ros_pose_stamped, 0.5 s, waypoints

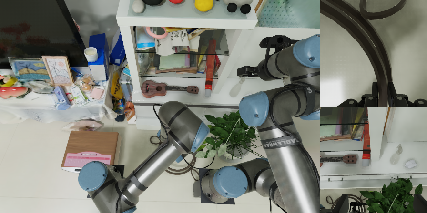R 371 -339 848, 47 -1 -88, -2 -100 0, 87. L 243 -233 83, -1 -20 -98, -2 -98 20, 16. Camera -87 2 1426, 47 2 -88, 4 -100 0
right_pose: {position: {x: 0.3706, y: -0.3394, z: 0.8478}, orientation: {x: 0.970, y: -0.010, z: 0.243, w: 0.005}}
right_gripper: {position: 0.0875}
left_pose: {position: {x: 0.2429, y: -0.2333, z: 0.0831}, orientation: {x: 0.995, y: -0.011, z: -0.006, w: 0.101}}
left_gripper: {position: 0.0162}

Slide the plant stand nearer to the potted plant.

left_pose: {position: {x: 0.2468, y: -0.2825, z: 0.0858}, orientation: {x: 0.995, y: -0.002, z: -0.001, w: 0.105}}
left_gripper: {position: 0.0000}
